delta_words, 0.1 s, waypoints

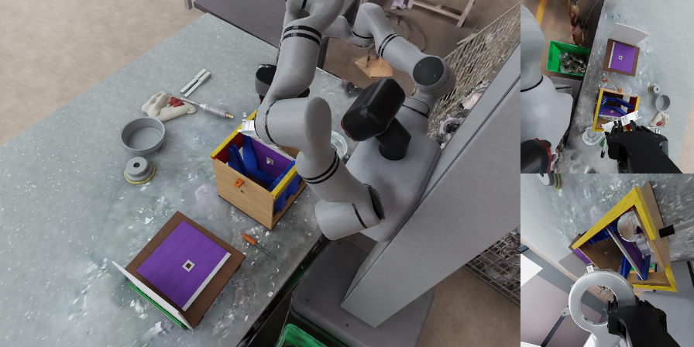R 72 772 661, -8 53 -85, 88 44 19, 43. L 37 608 573, -13 98 12, -90 -17 40, 25. Camera 1090, 0 83 56, 100 0 0

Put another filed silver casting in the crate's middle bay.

R left 4 up 2 near 3 tipnear 2 cw 1 close 43 L right 0 cw 1 open 1
